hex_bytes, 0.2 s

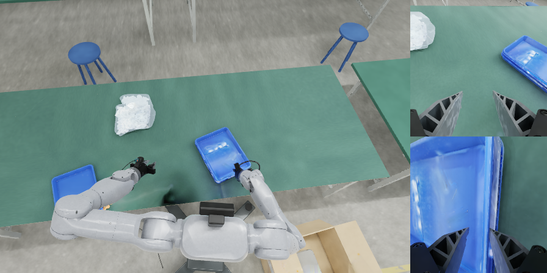R 208 1336 483, -21 87 45, 38 49 -78, 24. L -267 1191 484, 34 65 68, 94 -17 -30, 39. Camera 1406, 2 88 48, 100 -2 0

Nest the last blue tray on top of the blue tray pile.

7FD7FF6DE7F47FA801A26800800800800800800862
